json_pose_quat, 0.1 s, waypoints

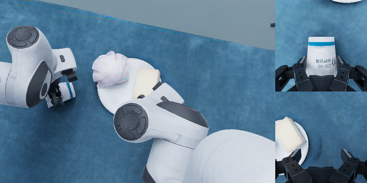R 423 -38 112, 35 -18 -92, -58 -81 -7, 85. L 462 291 38, -2 0 -100, -85 -52 2, 59. Camera 141 -24 1003, 36 7 -93, 18 -98 0
{"right": {"position": [0.423, -0.038, 0.112], "rotation": [0.030, 0.931, -0.305, 0.200], "gripper": 0.085}, "left": {"position": [0.462, 0.291, 0.038], "rotation": [0.006, 0.872, -0.490, -0.008], "gripper": 0.059}}

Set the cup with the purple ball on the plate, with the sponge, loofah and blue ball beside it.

{"right": {"position": [0.465, 0.016, 0.099], "rotation": [0.068, 0.963, -0.118, 0.234]}, "left": {"position": [0.465, 0.290, 0.036], "rotation": [0.001, 0.876, -0.483, -0.001], "gripper": 0.019}}
